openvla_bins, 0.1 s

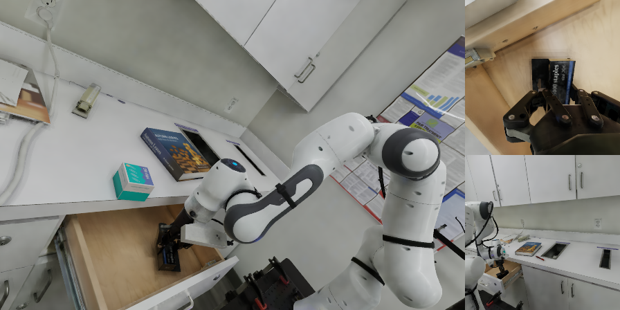R -199 287 675, -59 76 26, -74 -37 -57, 40. Camera 401, 60 -75 -29

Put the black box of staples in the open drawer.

127 129 128 127 128 128 0
